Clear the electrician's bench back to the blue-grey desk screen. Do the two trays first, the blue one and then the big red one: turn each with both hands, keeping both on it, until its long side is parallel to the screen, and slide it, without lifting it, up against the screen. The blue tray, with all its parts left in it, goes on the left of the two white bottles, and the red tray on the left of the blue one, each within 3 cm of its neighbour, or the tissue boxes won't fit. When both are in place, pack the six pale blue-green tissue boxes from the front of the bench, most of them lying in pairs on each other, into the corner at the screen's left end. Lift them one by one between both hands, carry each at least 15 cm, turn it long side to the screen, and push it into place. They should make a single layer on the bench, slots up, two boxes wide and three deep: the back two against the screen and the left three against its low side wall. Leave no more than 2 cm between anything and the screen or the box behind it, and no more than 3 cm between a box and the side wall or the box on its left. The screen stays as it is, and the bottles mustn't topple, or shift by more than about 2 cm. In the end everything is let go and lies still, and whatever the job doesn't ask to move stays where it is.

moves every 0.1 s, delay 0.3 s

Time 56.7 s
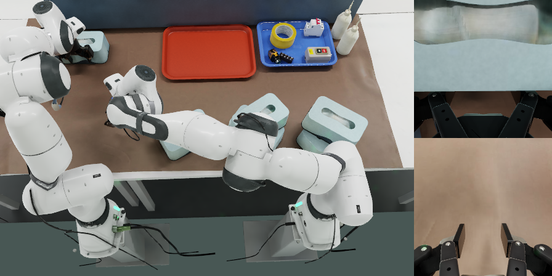C564 R405782409442582498496500600050e533704340 L366788487502599513600498501079e388672373

L484496529500497502500
L484495523500497503500
L484494519500497503500
L485494516500497503500
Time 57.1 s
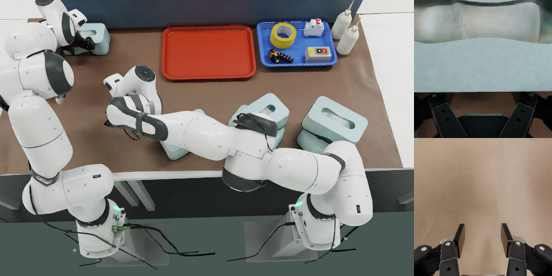C564 R405782409442582498496499600050e533704340 L366789497502599514600498501079e387678380

L485494514499497502500
L484494514499497502500
L484495514499497502500
L484495514500497503500
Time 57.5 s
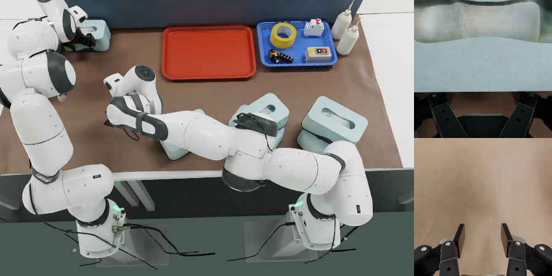C564 R404782409442582498496500600050e533704340 L366789501502599515600498500079e386680382

L484494514501497503500
L484494514501497503500
L484494513501497503500
L484494513502497503500
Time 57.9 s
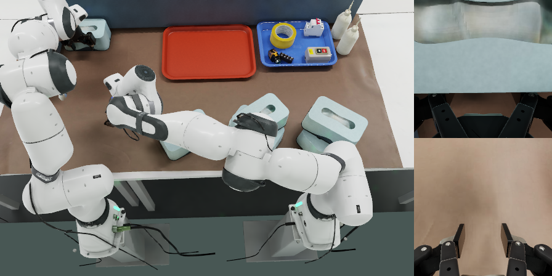C564 R404782409442582498497500600050e533704340 L366789502503599514600497501079e386682383

L484494513502497503500
L484494513502498503500
L484494513502498503500
L485493513502498503500
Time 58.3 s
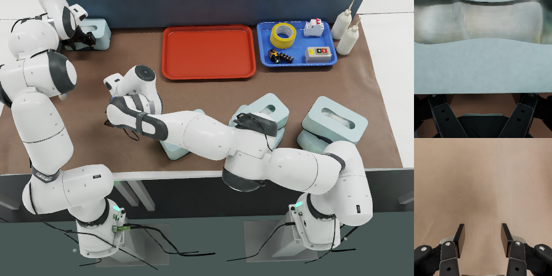C564 R404782409442582498497500600050e533704340 L366789502503599513600497501079e386682384

L485493513502498503500
L485493513503498503500
L486493513503498503500
L486493513503498503500
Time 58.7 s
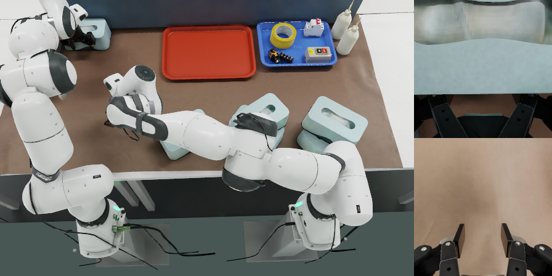C564 R405782409442582498496500600050e533704340 L365789502502599512600498502079e386682384

R507496500500499499500 L493491508503500503500
R514493500 L499490502503501502500
R525487501500497498500 L511487493503503502500
R537482500500496497500 L521484484504505502500
R545478498500495497500 L530481476504506502500
R551476494500494496500 L535478467503507502494
R555476491500493496500 L534478459501507502494
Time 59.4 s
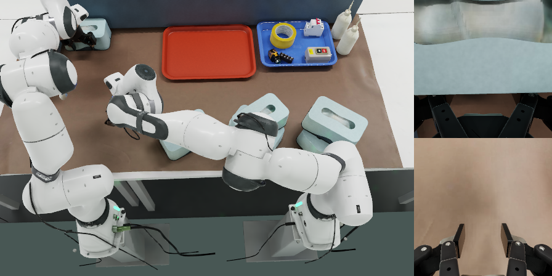C564 R406781410443582498496500600050e534703340 L367789502502599513600498501079e387682383

R556479489500493495500 L530479454501507502495
R557481489500493495500 L528480452501507502500
R558483488500493495500 L527481451501507502500
R557484488500493495500 L527482451500507502500
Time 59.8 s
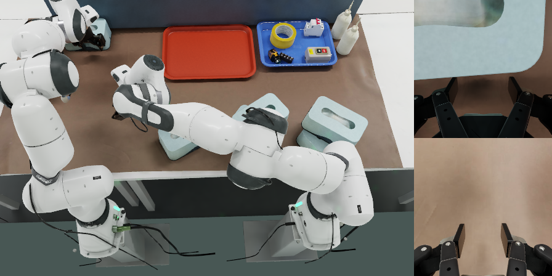C564 R415774412444583496494500600050e537694338 L379786499503599515600498494073e391676379

R557484488500492495500 L528483452500508502494
R557484487500492495500 L529483452501508502494
R556484487500492495500 L529483454501508502494
R557485486500492495500 L529483453501508501500
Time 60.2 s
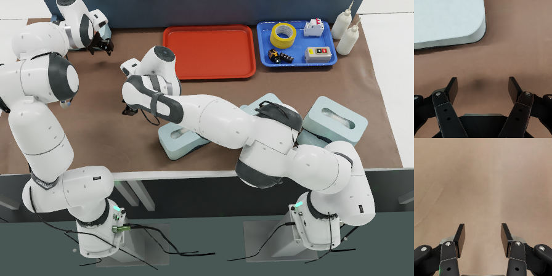C564 R427767413446584495490500599050e544684336 L391783488504599515599498488073e395668370

R557485486500492495500e536464489 L529483453501508501500
R556486485500492496500e536466490 L528483454501507501500
R556487485500492496500 L530483454502507501494
R556488485499492496500 L531483454502507500494
